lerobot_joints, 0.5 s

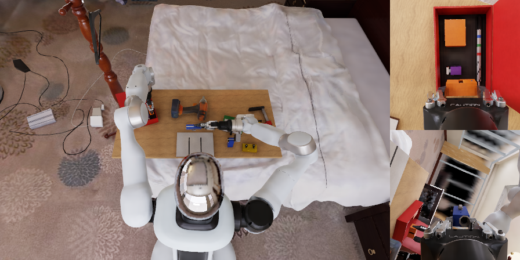R joints -149 -51 84 77 -49 27 67, 481 28 329, -11 99 7, -35 -10 93, 30. L joints -50 -78 143 -38 97 -17 -71, 659 314 208, -1 0 -100, 92 39 0, 60. Camera -168 6 1376, 51 2 -86, 5 -100 1
{"right_j1.pos": -149.3, "right_j2.pos": -50.8, "right_j3.pos": 84.1, "right_j4.pos": 77.3, "right_j5.pos": -48.8, "right_j6.pos": 26.6, "right_j7.pos": 67.2, "right_grip.pos": 30, "left_j1.pos": -49.9, "left_j2.pos": -77.8, "left_j3.pos": 142.6, "left_j4.pos": -38.2, "left_j5.pos": 97.2, "left_j6.pos": -17.1, "left_j7.pos": -71.4, "left_grip.pos": 59}

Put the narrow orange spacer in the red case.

{"right_j1.pos": -149.3, "right_j2.pos": -50.8, "right_j3.pos": 84.1, "right_j4.pos": 77.3, "right_j5.pos": -48.8, "right_j6.pos": 26.6, "right_j7.pos": 67.2, "right_grip.pos": 0, "left_j1.pos": -46.1, "left_j2.pos": -77.6, "left_j3.pos": 141.9, "left_j4.pos": -37.3, "left_j5.pos": 96.6, "left_j6.pos": -16.9, "left_j7.pos": -68.4, "left_grip.pos": 19}
